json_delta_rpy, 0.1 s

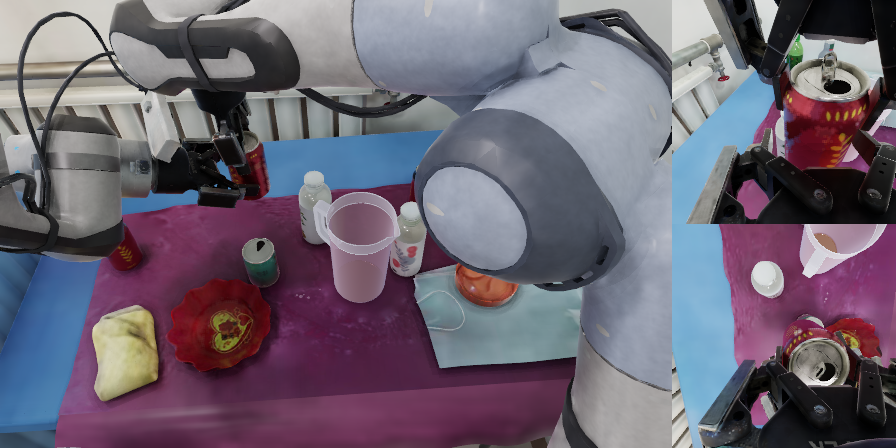R 516 87 301, -1 -12 -99, -100 1 1, 67. L 520 86 258, 31 -85 -42, -94 -34 0, 88. Camera -70 -38 818, 64 -2 -77, -6 -100 -2

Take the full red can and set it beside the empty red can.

{"right": {"position": {"x": -1.2, "y": -1.4, "z": 0.7}, "rotation": {"roll": -0.2, "pitch": 0.1, "yaw": -0.2}, "grip": 0.31}}
